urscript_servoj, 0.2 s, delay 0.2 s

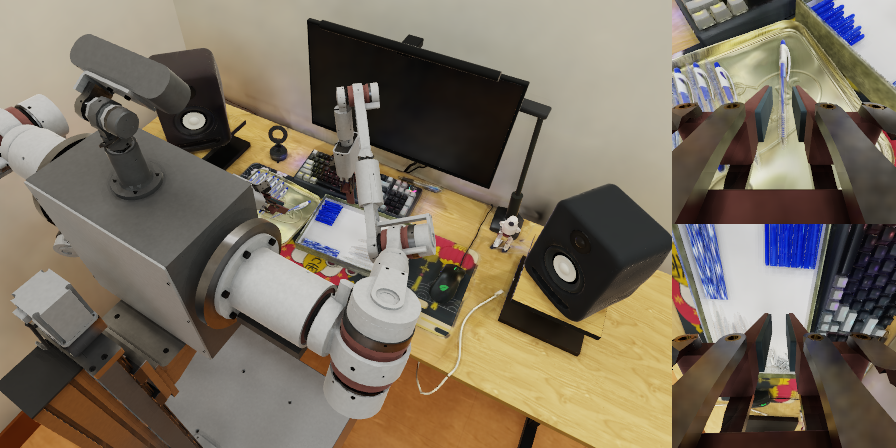R joints 156 -104 -121 -55 19 120 -65, 519 -49 131, 2 -11 -99, 98 19 0, 14. L joints -86 -73 147 -125 15 75 -32, 446 151 35, 56 -30 -77, -47 -88 0, 19. Camera -233 -467 1081, 53 33 -78, 53 -85 0
servoj([2.7199, -1.8210, -2.1150, -0.9667, 0.3334, 2.1006, -1.1403]) # right
rq_move(210) # right
servoj([-1.4963, -1.2822, 2.5713, -2.1890, 0.2678, 1.3109, -0.5549]) # left
rq_move(192) # left

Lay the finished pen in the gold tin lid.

rq_move(208) # right
servoj([-1.5946, -1.3731, 2.5500, -2.1802, 0.2069, 1.4209, -0.5030]) # left
rq_move(189) # left
